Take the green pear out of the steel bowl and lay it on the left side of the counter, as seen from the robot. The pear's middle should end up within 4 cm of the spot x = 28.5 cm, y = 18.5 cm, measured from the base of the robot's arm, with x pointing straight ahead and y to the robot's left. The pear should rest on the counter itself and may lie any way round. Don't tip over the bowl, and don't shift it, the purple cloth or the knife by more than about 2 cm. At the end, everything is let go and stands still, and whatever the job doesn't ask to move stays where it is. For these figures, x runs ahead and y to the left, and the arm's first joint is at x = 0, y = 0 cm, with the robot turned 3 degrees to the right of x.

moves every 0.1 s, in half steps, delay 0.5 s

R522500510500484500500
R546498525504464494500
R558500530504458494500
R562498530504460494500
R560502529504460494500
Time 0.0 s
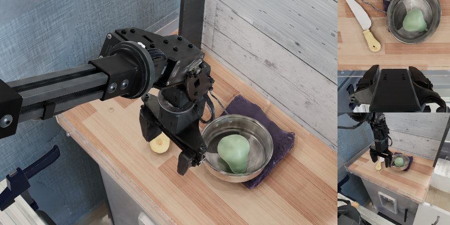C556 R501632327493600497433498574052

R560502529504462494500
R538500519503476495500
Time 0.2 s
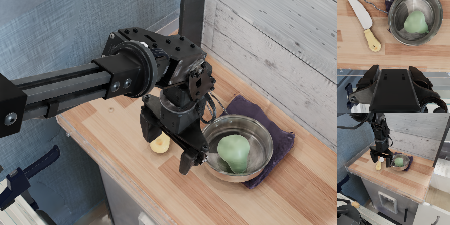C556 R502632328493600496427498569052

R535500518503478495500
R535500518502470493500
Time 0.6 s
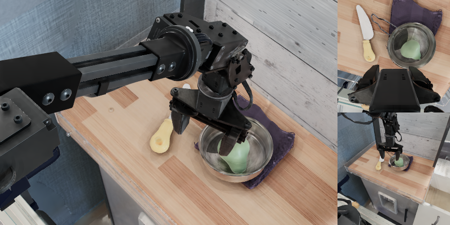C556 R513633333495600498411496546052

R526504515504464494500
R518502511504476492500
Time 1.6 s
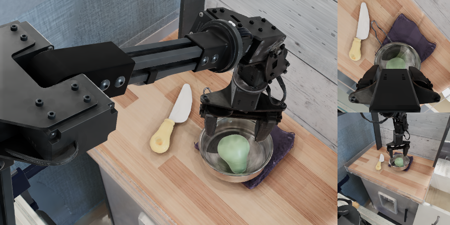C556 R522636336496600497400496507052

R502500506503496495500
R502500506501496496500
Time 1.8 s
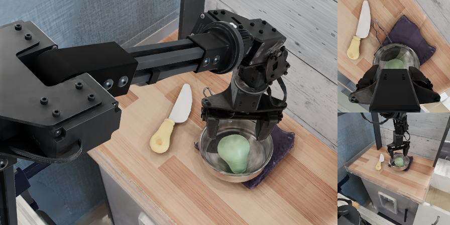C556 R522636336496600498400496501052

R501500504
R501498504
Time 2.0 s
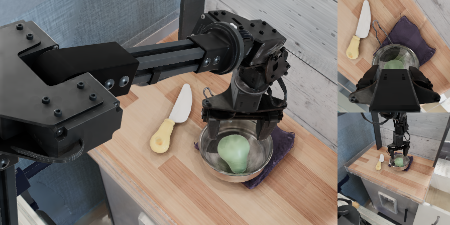C556 R523637337497600498400497499052

R501498504
hold
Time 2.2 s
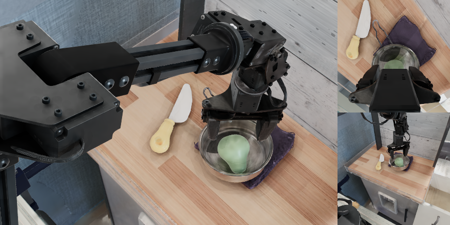C556 R523637337497600498400497499052

hold
R500510500502494499500
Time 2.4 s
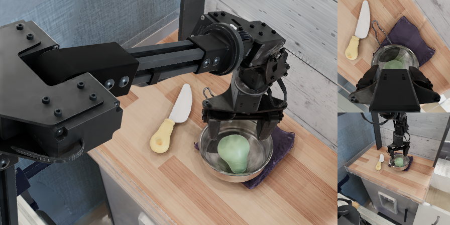C556 R523637337498600499400498499052

R497522497502488499500
R496520493498494501500
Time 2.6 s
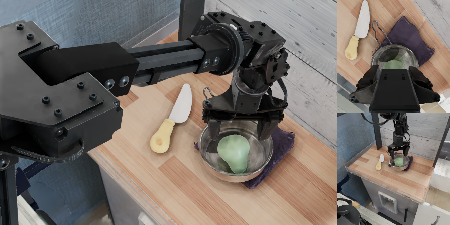C556 R523637337498600499400498499052

R494520494497496503500
R497520497501494502500
R497522497501492502500
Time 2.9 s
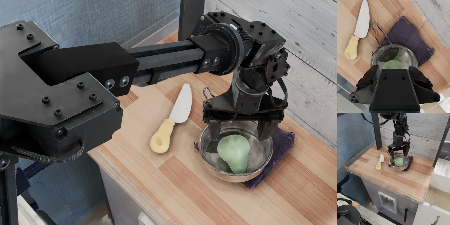C556 R523637337499600499400499497052

R495516497
R497512499
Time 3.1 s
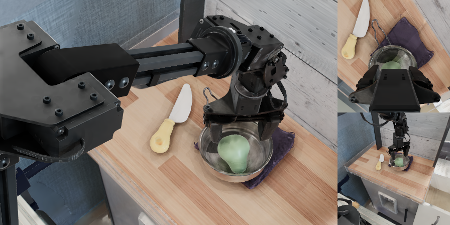C556 R523639337500600500400500493052

R497516499
R496520499
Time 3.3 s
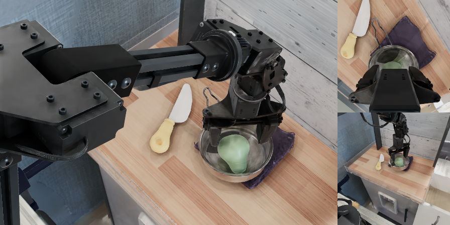C556 R523640336500600500400500491052

R495518497
R497510499
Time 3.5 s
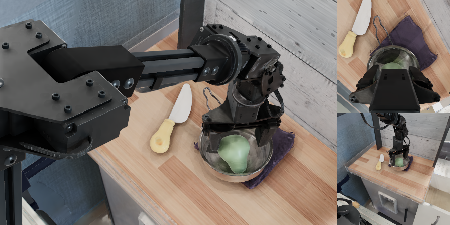C556 R523642336500600500401500488052

R497506499
R497504499
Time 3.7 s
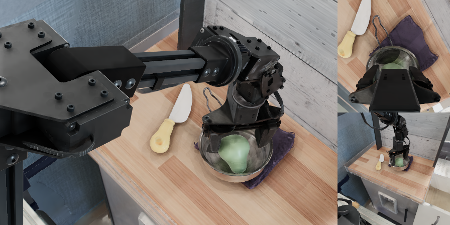C556 R523643336500600500401500488052

R497506497
R496504499
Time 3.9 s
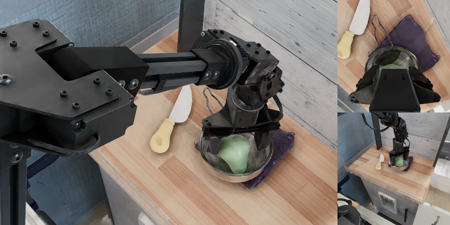C556 R523644336500600499401500488052

hold
R497502499
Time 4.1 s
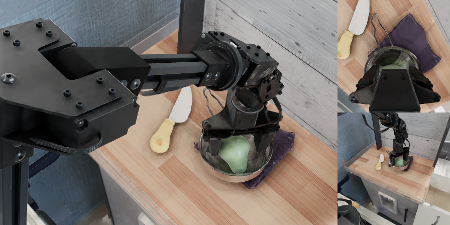C556 R523645336500600499401500488052

hold
hold
R498500501498500501494
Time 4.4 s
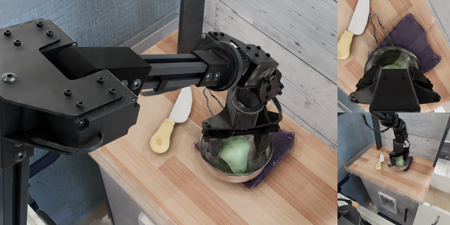C556 R523645336500600499401500488052

R498500501500500500494
R500500500500502500488
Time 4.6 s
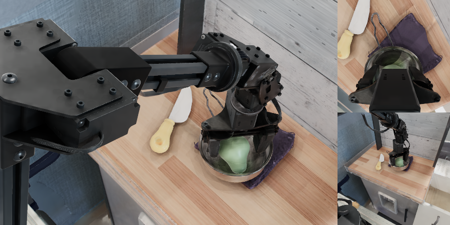C556 R523645336500600499401500488052

R500500500500502500488
R500500500500500500488
R501500502500500500488
R500500500500500500488
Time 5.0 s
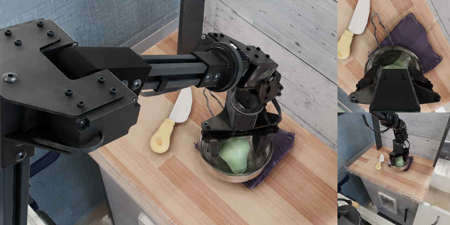C556 R523645336500600499401499488048

R502500499500500500494
R500500500500500500494
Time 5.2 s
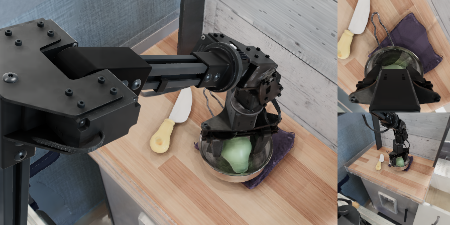C556 R523645336499600499401499488042

R502484508500500500494
R503472516500500500504
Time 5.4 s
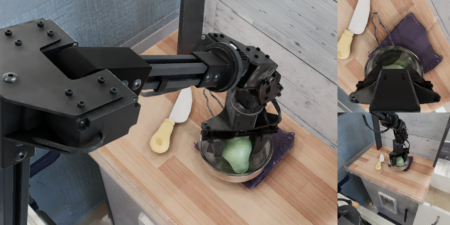C556 R523645336499600499401499488040

R500448519
R500428519
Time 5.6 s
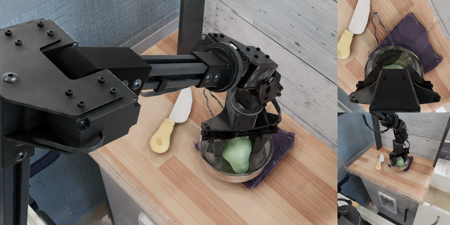C556 R523645336499600499401499488039

R483426525
R469434533504498494500
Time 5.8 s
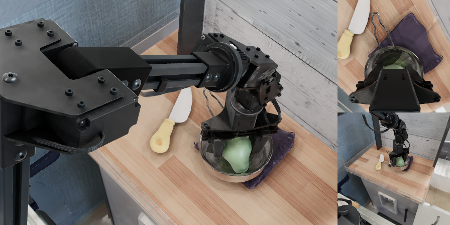C556 R523645336499600499401499488039

R477460526503496495500
R492480515
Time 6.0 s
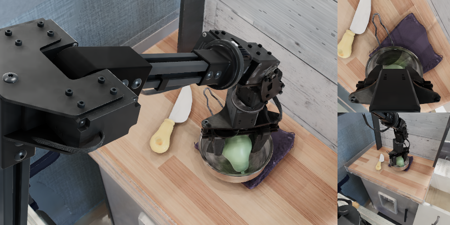C556 R523644336498600497401497488039

R500490506
R501492504
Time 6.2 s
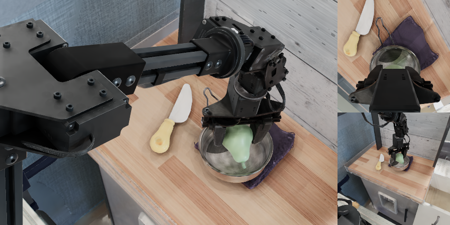C556 R522638337497600497401497489039

R501490504
R503492503
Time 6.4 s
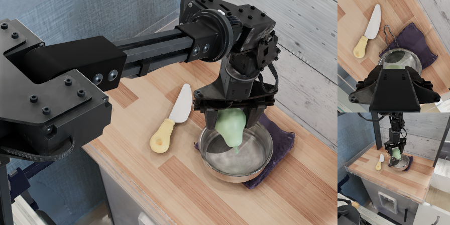C556 R519633340497600498401497489039

R503492503
R501496502
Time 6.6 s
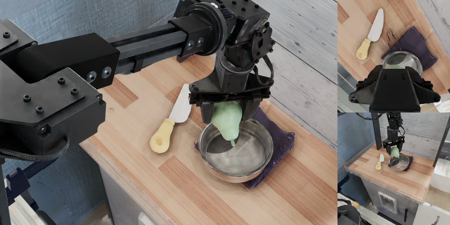C556 R519632340498600498401498489039

hold
hold
hold
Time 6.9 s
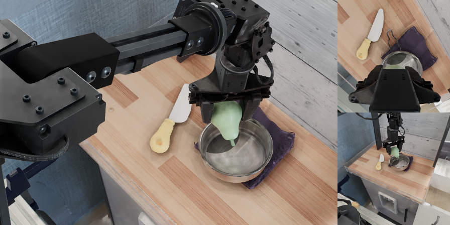C556 R519632341498600498401498489039

hold
R476496516
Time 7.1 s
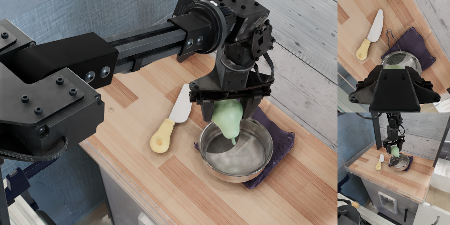C556 R519632341499600499401498489039

R449496529500496500500
R440496534501492502500
R436500535501490502500
R435506534499492503500
R438508530499492503500
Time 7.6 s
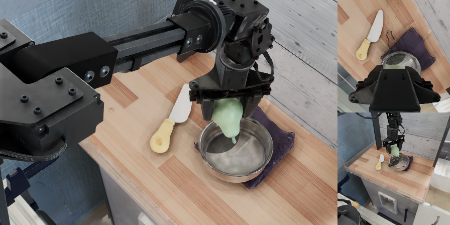C556 R518631341499600499401499489039

R438516530498492501500
R435520532498494501500
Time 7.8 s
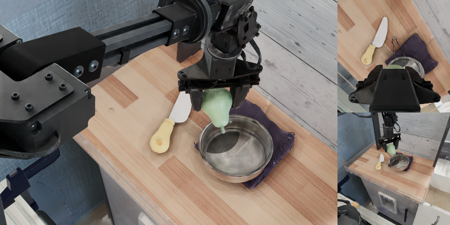C556 R514630345500600500401500488039

R445520524497492503500
R447530524497492503500
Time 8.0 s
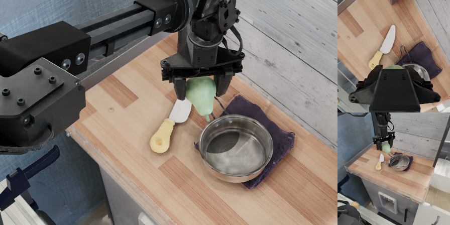C556 R509629349500600500401500486039

R447542525496494501500
R459538517496494501500
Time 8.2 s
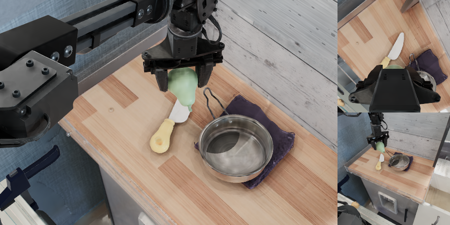C556 R504630352500600500401500484039

R468542510496496501500
R474546511496500501504
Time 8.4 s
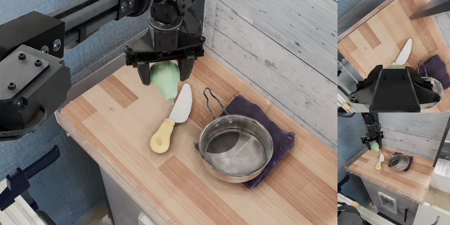C556 R498630355500600500402500482039

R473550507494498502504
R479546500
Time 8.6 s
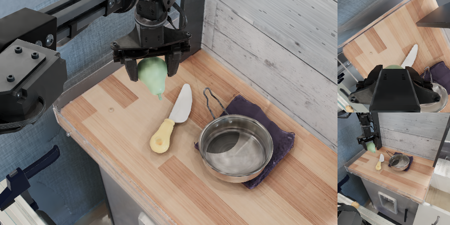C556 R494632358500600500402500481039

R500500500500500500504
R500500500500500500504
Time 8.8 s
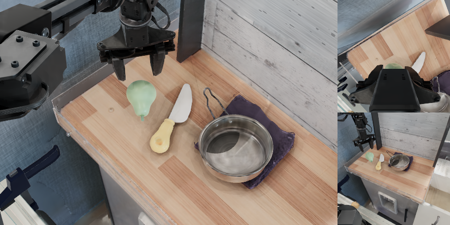C556 R490634360500600500402500479036

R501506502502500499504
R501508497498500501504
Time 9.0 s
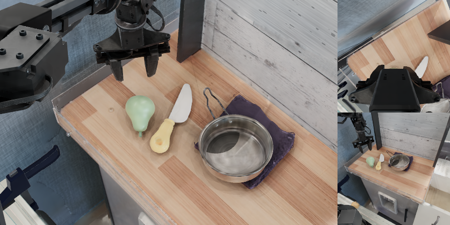C556 R488638362500600500402501479032

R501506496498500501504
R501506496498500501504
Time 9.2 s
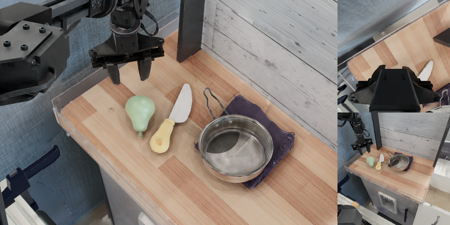C556 R486641362501600500402501478028

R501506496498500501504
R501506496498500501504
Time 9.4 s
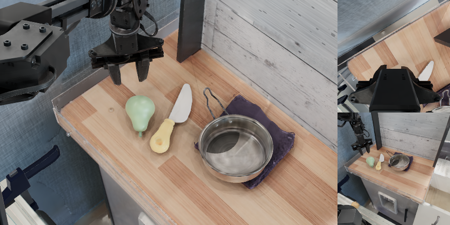C556 R486641362501600500402500478024

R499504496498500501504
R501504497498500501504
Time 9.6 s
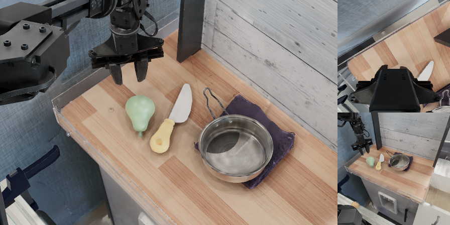C556 R486641362501600500402500478020

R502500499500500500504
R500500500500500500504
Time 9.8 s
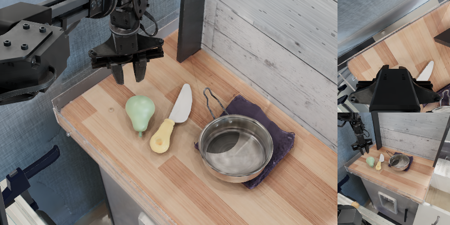C556 R486641362501600500402500478016

R499500498500502500504
R500500500500500500504
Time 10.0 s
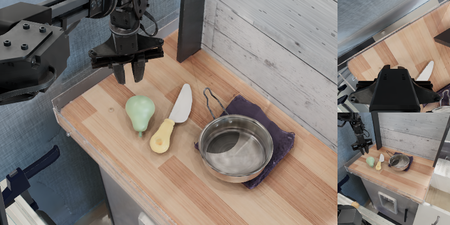C556 R486641362501600500402500478012

R500500500500500500504
R500502500500500500504
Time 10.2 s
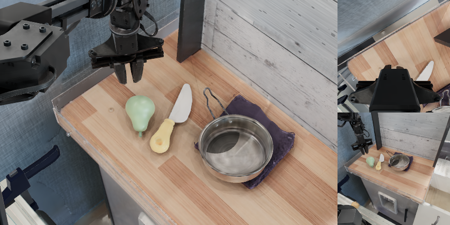C556 R486641362501600500402500478007

hold
R508494480498504501540
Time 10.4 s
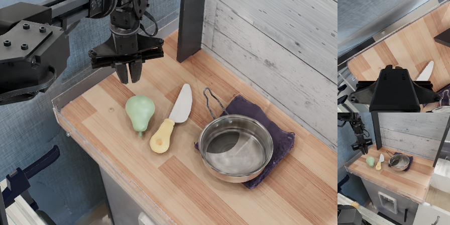C556 R486641362501600500402500478003

R515486468498508501540
R518486465498508501540
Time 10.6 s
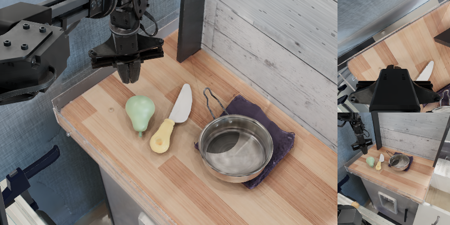C556 R486641362501600500402500478000

R515486476502506499521
R513496477500508500508
R513500477498508501500
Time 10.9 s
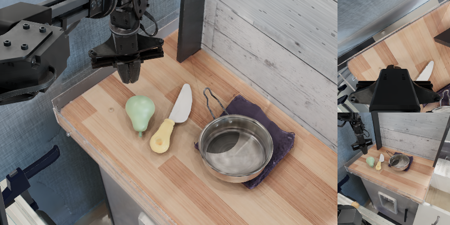C556 R486641362500600499402500478006

R512500479498506501500
R511500482501506502500
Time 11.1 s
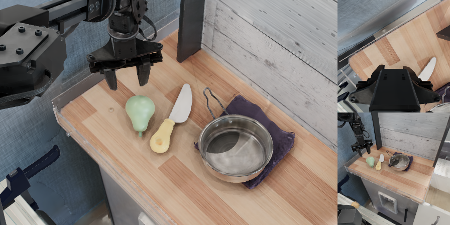C556 R486641360500600499402500479031

R509500482501506502500
R506506487498510501500
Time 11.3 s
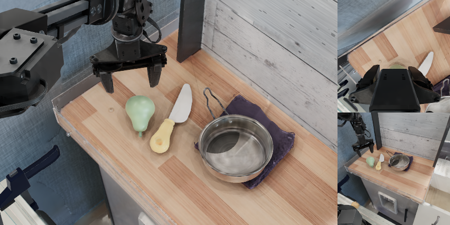C556 R487639358500600499402500481051

R503512495498512501500
R501512497499510503500
